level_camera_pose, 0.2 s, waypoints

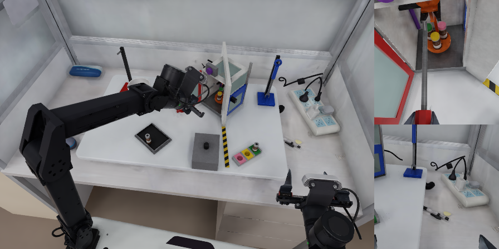R 316 608 300, 17 9 98, 98 -10 -16, 88. L 8 575 561, 48 65 59, 70 13 -71, 12. Camera 710, -2 78 62, 100 2 0
R579652325517509598598490484088 L502644390548565559570513429012

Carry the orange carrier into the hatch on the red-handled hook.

L500644389548565558569513429000
